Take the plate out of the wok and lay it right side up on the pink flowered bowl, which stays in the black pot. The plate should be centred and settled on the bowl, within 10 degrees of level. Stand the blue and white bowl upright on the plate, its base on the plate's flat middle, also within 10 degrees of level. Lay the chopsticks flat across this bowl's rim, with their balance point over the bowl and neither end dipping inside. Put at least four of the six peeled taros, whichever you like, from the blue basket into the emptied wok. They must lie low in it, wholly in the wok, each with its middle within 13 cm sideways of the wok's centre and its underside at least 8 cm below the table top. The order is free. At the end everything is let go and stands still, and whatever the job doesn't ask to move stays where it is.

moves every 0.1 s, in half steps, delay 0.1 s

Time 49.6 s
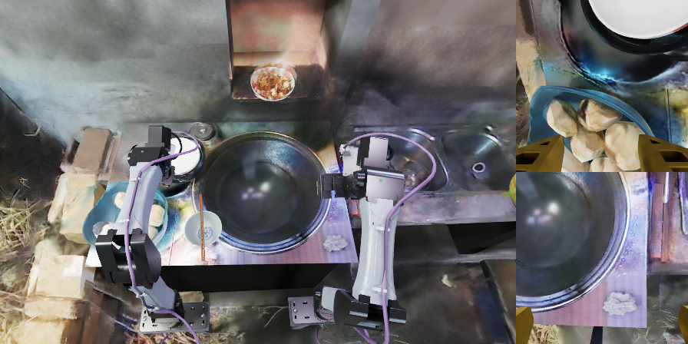C559 R561677341496589545600502505092 L418701363461587531591542496046

L445518462498440446506
L447522462498440446509
L451522460498440444506
L453516460498438444509
L453510462498438444506
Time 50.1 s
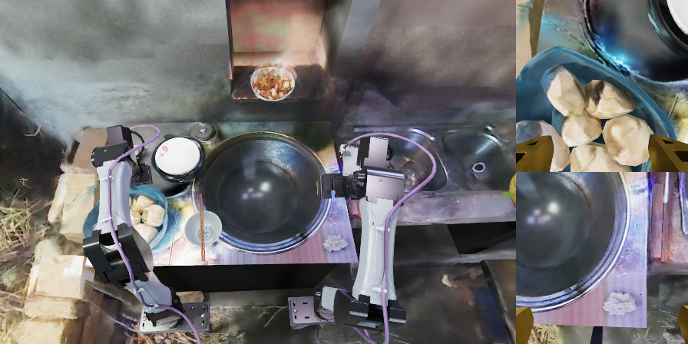C559 R561677341496589545600502505092 L402703358474594523592517534060

L453516462496440446509
L455522460492442445506
L461532465486452449507
L468538471484460453500
L487544483483472461500
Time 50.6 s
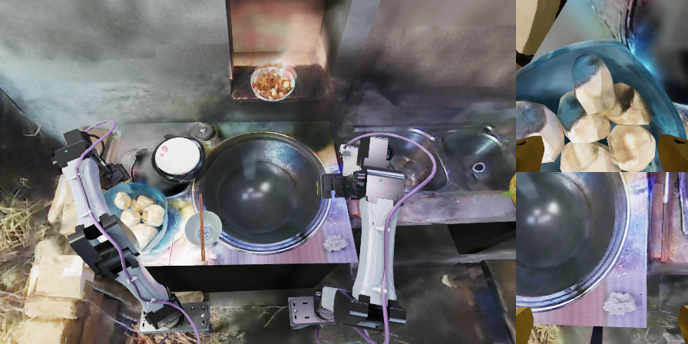C559 R561677341496589545600502505093 L386705354489598517576497565073

L503546488480482466500
L512536495488492475500
L512528497493498481500
L515516491495498484500
L515512491497498486500
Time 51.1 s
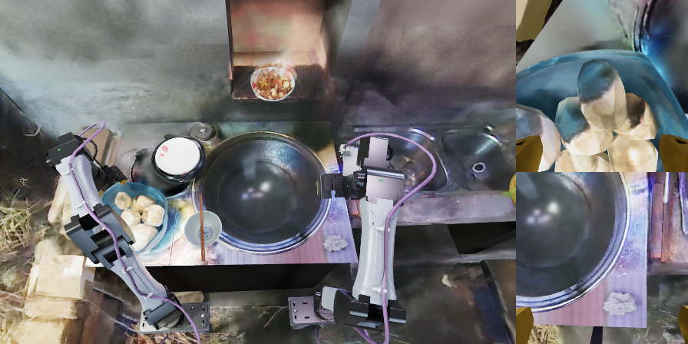C559 R561677341496589545600502505093 L382712355497599511571494570074

L513512491497496486500
L513512489495496486500
L513512489495498486500
L513512489495498486500
L513512491495498488500
L513512489495496488500
L513512489495496488500
L513512489495498488500
L513512489495498486500
L513512489495498486500
L513512489495498488500
L513512489495496488500
L513512489495496488500
L513512489495498486500
L513512489495498486500
L504528496499492490500
L496546504500486494500
L498564504498486494500
L496566504500486496500
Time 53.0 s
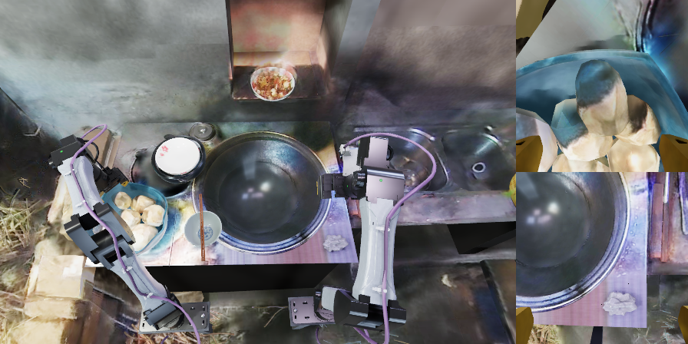C559 R561677341496589545600502505093 L382716355498599510570494572074

L500564504498490494500
L504566502498492494500
L504556504498494494500
L504556502498494494500
L506552498496494494495
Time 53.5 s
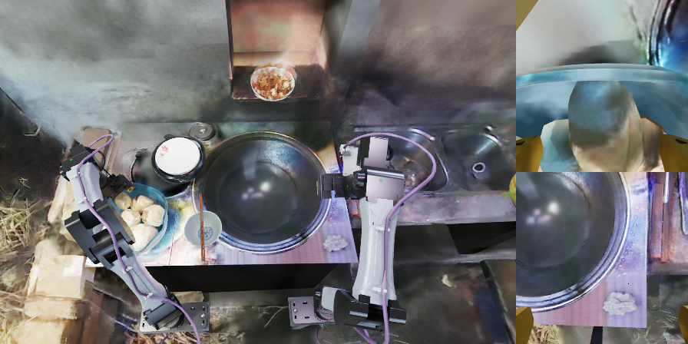C559 R561677341496589545600502505093 L382727355499600510567494574074

L511556493493496491495
L515544493493498489500
L516532495495502488500
L514528497497500490500
L514528497497500490500
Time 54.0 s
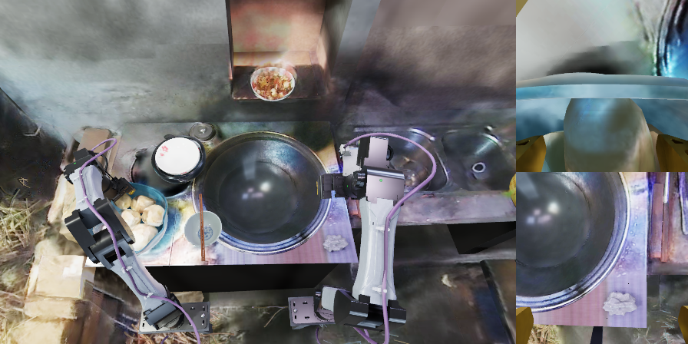C559 R561677341496589545600502505093 L382731355499600509567494574069

L512528497495500490500
L512524499497500490500
L512522499497500490500
L512522499497500490500
L512522499497500490460
L512522499497500490460
